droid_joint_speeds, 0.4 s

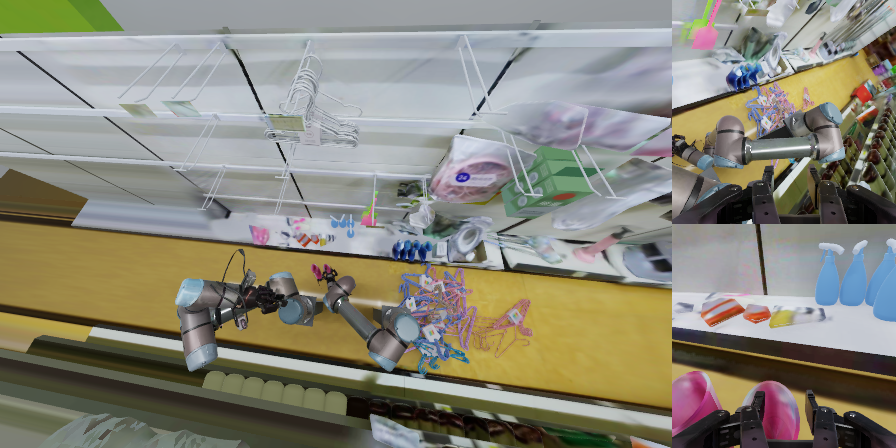R joints 145 35 57 -237 -119 -156, 331 206 169, 80 31 -51, 32 -95 -8, 43. L joints 33 -169 115 -77 -112 -214, 53 253 1131, 0 -71 -71, -51 -61 61, 36. Camera 81 2 1898, 37 10 -92, 11 -99 -6

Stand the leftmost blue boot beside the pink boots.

[0.00, 0.00, 0.00, 0.01, 0.00, 0.01, 0.51, 0.00, 0.00, 0.00, 0.00, 0.00, 0.00, 0.58]
